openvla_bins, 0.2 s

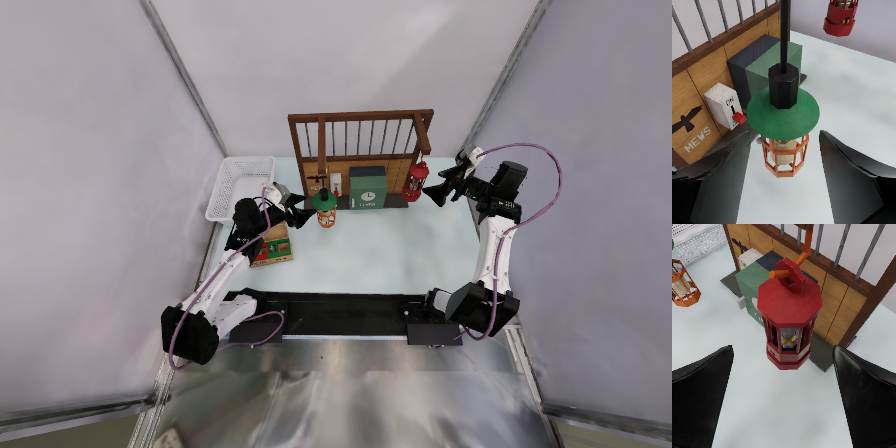R 304 -132 777, -70 -50 51, 70 -63 34, 84. L -91 -64 809, 82 -50 27, 57 71 -43, 60. Camera 961, -2 -50 -86

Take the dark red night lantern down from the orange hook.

128 128 128 128 128 128 255 128 128 128 128 128 128 182
